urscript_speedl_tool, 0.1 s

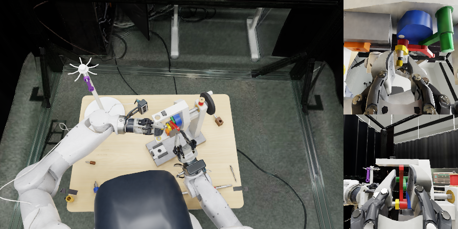R 51 902 370, -32 -75 58, 88 -1 47, 18. L -15 970 423, 100 0 -6, 1 -100 8, 21. Camera 1255, 2 90 44, 100 -2 0

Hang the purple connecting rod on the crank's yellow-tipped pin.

speedl(in_tool([-0.003, -0.001, -0.003, 0.00, 0.00, 0.00]), a=5) # right
rq_move(217) # right
speedl(in_tool([0.002, -0.001, -0.011, 0.00, 0.00, 0.00]), a=5) # left
rq_move(212) # left
